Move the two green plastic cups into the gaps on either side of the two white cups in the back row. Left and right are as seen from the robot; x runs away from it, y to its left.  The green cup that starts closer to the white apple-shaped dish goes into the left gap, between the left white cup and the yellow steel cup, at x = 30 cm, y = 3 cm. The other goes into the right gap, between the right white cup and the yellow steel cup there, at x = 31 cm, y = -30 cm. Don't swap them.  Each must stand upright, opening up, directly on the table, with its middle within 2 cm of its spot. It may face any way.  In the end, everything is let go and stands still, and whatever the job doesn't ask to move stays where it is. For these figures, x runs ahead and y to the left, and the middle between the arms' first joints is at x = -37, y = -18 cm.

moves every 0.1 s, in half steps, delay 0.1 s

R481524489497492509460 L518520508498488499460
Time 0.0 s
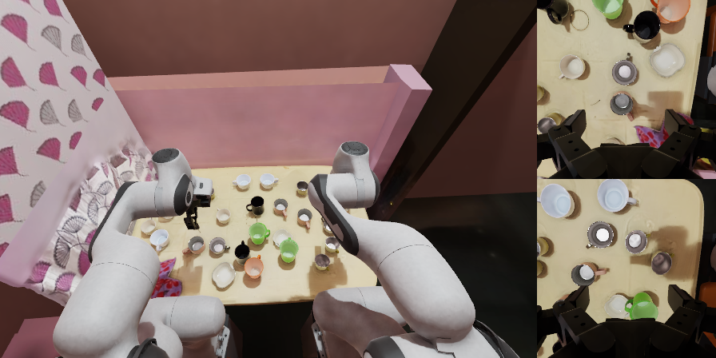C552 R555700370501600501507501400085e562616251 L431698363501600501505501400085e436616244

R462546476495484520460 L536540517498478499460
R439578462494478530460 L560568529496470499460
R430588457495474534462 L570578535496464499464
R422596452491470537471 L576584537495458496473
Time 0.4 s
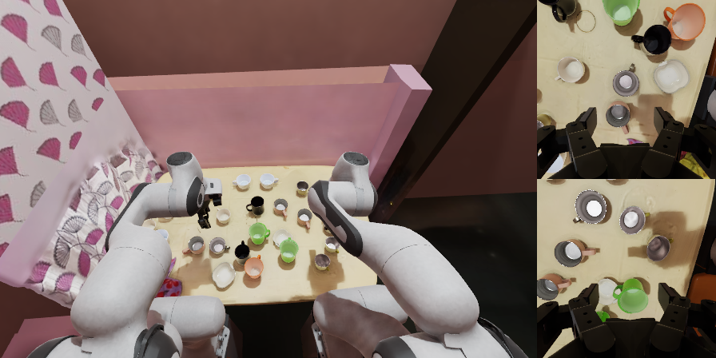C552 R546711364486599496520499402061e565616252 L440708366501600499523499403058e438614251

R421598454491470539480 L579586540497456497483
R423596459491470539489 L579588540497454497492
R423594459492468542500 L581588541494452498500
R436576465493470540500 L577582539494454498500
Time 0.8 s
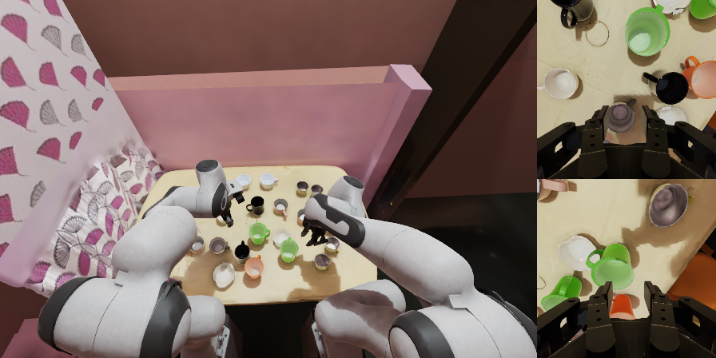C552 R530731353462591483542501409036e572613263 L456726373504600497554495416036e440609270

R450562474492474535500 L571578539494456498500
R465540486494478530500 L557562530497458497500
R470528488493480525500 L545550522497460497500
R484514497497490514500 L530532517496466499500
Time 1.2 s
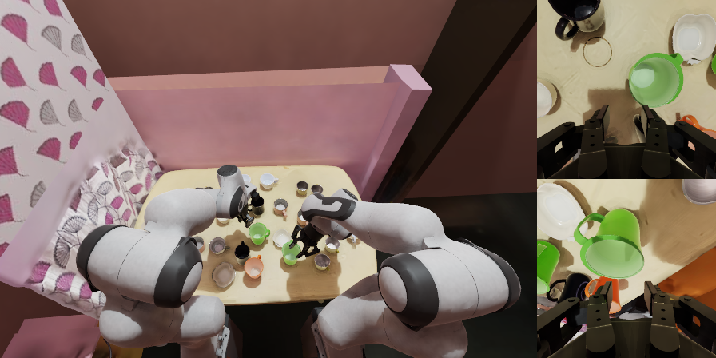C552 R521743347446579470558508419036e572609282 L469741380508600495578491437036e441609290

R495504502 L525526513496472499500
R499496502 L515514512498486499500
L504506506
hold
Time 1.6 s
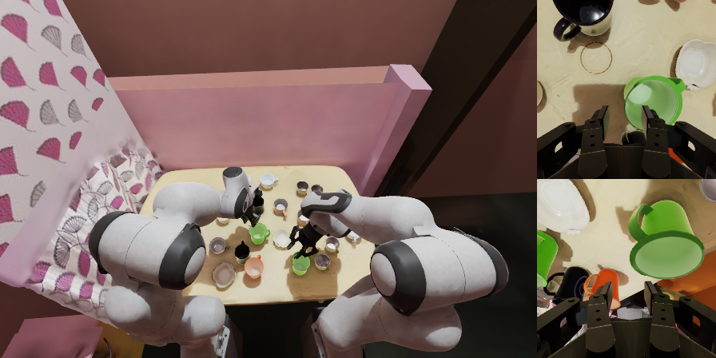C552 R519744347444576468559510420036e570609287 L474745382509599494586489451036e441610297

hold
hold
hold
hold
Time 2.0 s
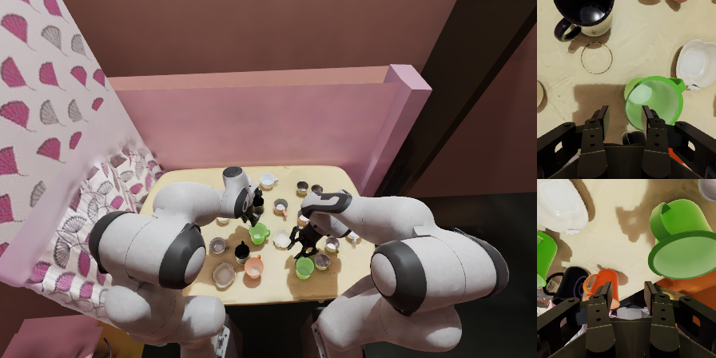C552 R519744347444576468559510420036e570609287 L474745382509599494586489451036e441610297

hold
R503500492503486499500 L501522496
R505502485503472497500 L505544493500502500500
R505502480505462493500 L506556494
R505502480507456492500 L508548496502502501500
R505502474510450491500 L507530498
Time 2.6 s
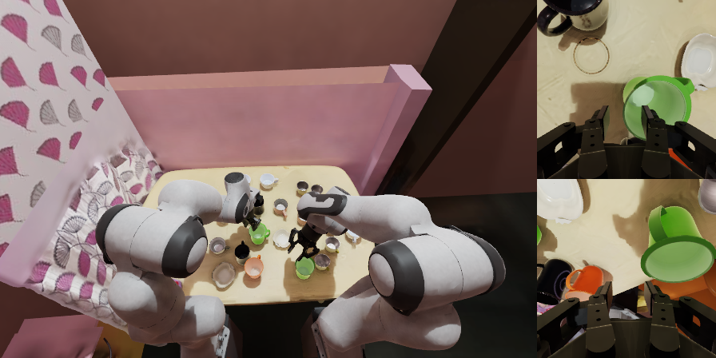C552 R520744344454579460575511435036e569609287 L474753381509599494586489449036e441612302

R508502471510448491500 L505524498
R508502471510446491500 L502516501
R507502473510442491500 L499508502
R506500477510440491500
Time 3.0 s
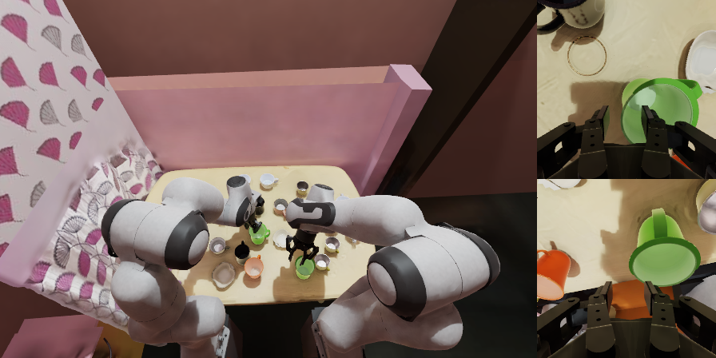C552 R522744338477585452595509471036e568608287 L475757380509599494585490449036e441613306

R507500479510440489500
R507500481510440489500
R506502483510440491500
R503502484510444491500
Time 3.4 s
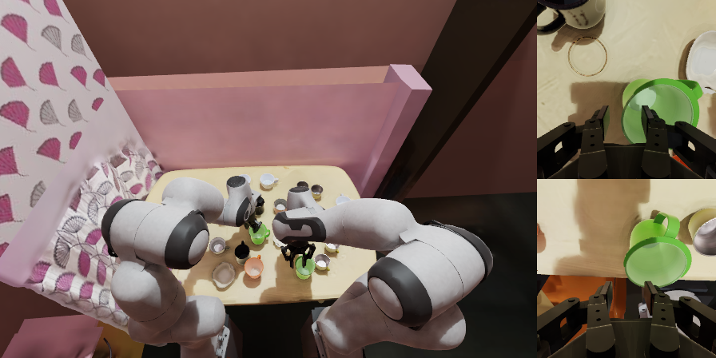C552 R524744334506589455599502516036e566608285 L475757380509599495585490449036e441613306

R505502485511448491500
R505500485509452493500
R505502487508454494500
R503502491506460494500
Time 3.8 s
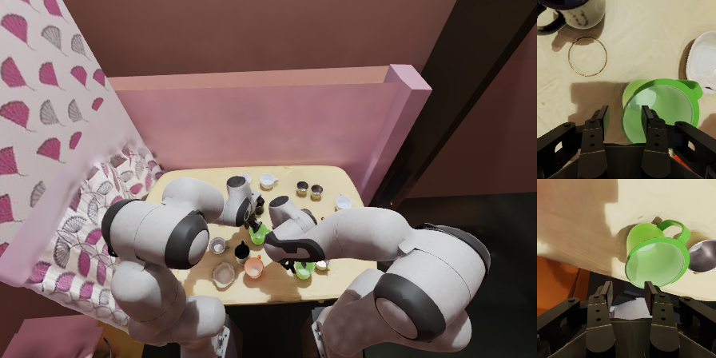C552 R525745331526591467586494551036e567608283 L475757380509599495585490449036e441613306

R501502490506466494500
R501502492503482497500
hold
hold
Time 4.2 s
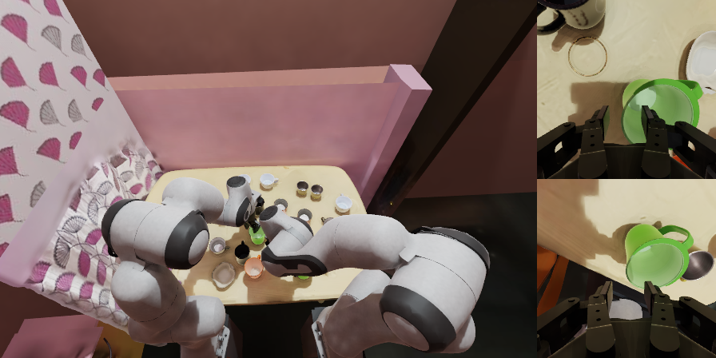C552 R525745330535591476574489566036e567609281 L475757380509599495585490449036e441613306

hold
hold
hold
R502522501 L500500500500500500464
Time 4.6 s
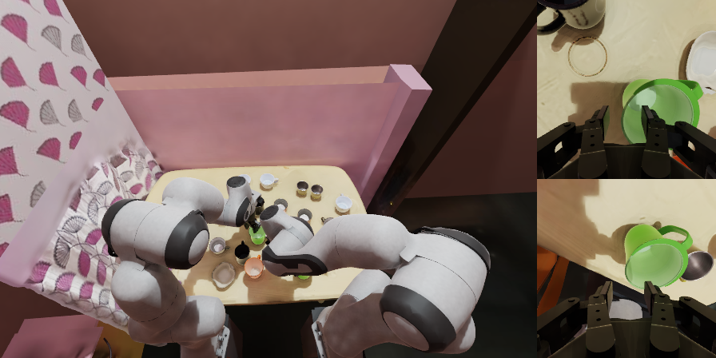C552 R526745330535591476574489566036e567609281 L475757380509599495585490449036e441613306

R503544503 L500498500500500500464
R505554504 L500498500500500500468
R504544506 L500498500500500500477
R502528505 L500498500500500500487
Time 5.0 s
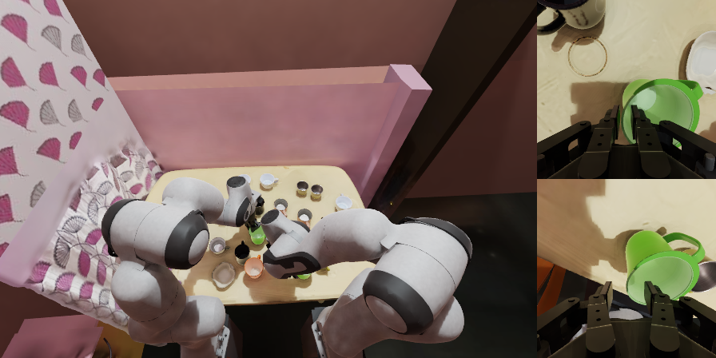C552 R526753330535591476574490566036e561608286 L475757380509599495585490449010e441613306

R503522503 L500498500500500500494
R503514503 L500470500500500500494
R503504503 L500442500500500500494
L501400498
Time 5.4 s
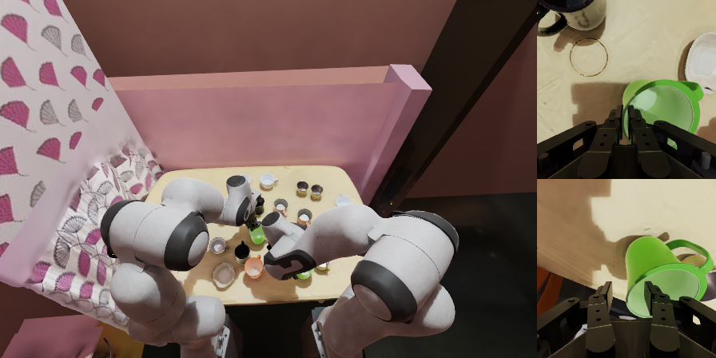C552 R526756331534591476574490566036e558608290 L475754381509600495586490449006e441612303

L502384494
L501390496
L501406496
L501456498
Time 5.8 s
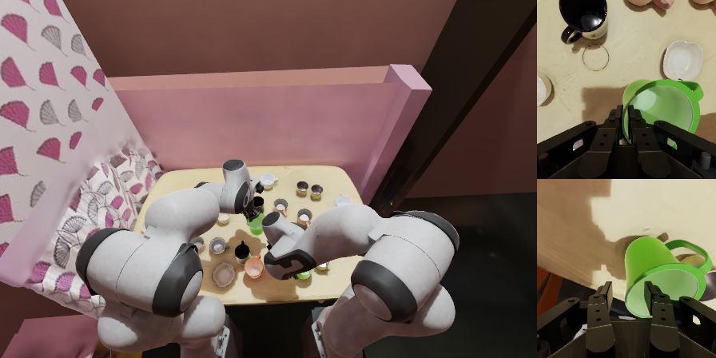C552 R527756331534591476574490566036e558608290 L475731381508600495586491449006e442609286

L501488498
L501508498
L499504502
hold
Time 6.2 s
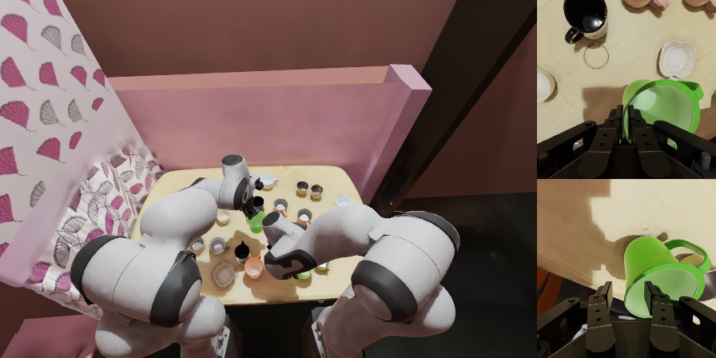C552 R527756331535591476574489566036e558608290 L475728380508600495586490449006e442608282

hold
hold
hold
R498500499500500500464 L512502525500494500494
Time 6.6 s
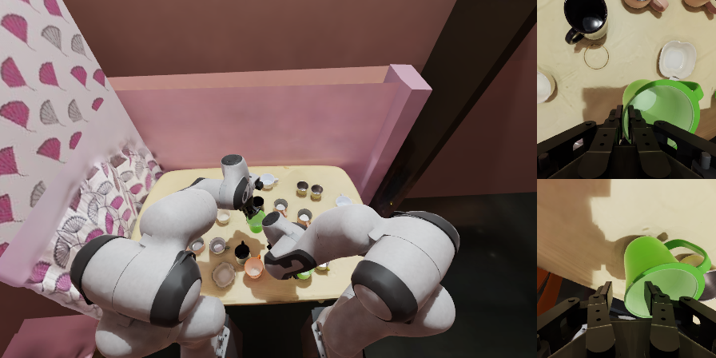C552 R527756331535591476574489566036e558608290 L475728380509599495585490449006e442609284

R498500499500500500464 L525502549500486500494
R500500500500500500466 L542502587498482499494
R500500500500500500475 L547502603498480499494
R500498500500500500484 L552498618499476502494
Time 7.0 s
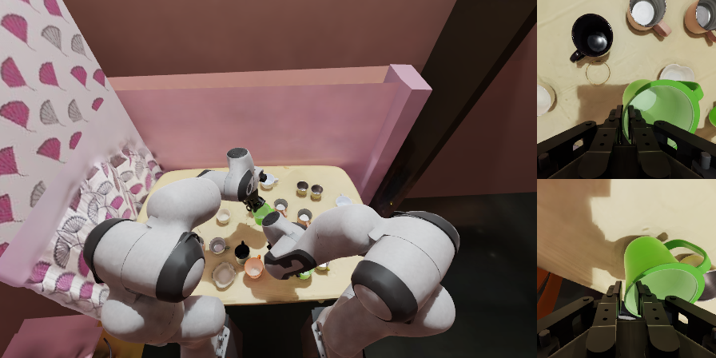C552 R527756331535591476574489566012e558608290 L481728392510599496590489458006e442610295

R500498500500500500493 L557500617499472502494
R500482500500500500493 L561498618499472502494
R500466500500500500493 L558498620499472502494
R498448499 L553498622499472504494
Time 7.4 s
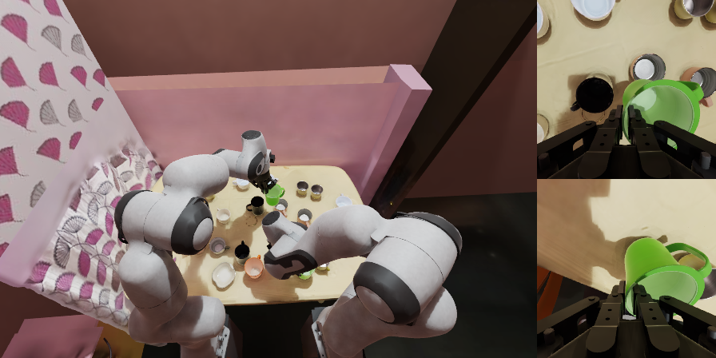C552 R527754331535591476574489566008e560608288 L493728416511599498597489477006e442618317

R499446497 L557498621499470502494
R499468497 L558510620499472502494
R499492497 L556520619499474502494
R499506497 L542556593497476501494
